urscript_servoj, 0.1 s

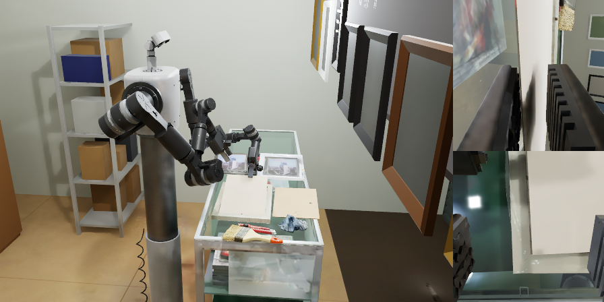R joints -56 106 29 -112 0 121 73, 339 29 187, 49 15 -86, -9 -97 -22, 48. L joints -99 -93 117 -98 -63 76 -25, 450 35 81, -6 -93 -36, -4 -36 93, 11. Camera 511 -1779 877, -9 93 -34, 100 10 0
servoj([-0.9718, 1.8564, 0.4990, -1.9500, 0.0075, 2.1074, 1.2786]) # right
rq_move(103) # right
servoj([-1.7282, -1.6261, 2.0396, -1.7060, -1.1052, 1.3179, -0.4305]) # left
rq_move(221) # left

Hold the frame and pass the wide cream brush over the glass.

servoj([-0.8173, 1.6989, 0.5171, -2.0431, 0.2637, 2.1632, 1.4141]) # right
servoj([-1.7153, -1.6360, 1.9948, -1.6743, -1.1902, 1.3042, -0.3581]) # left
rq_move(255) # left
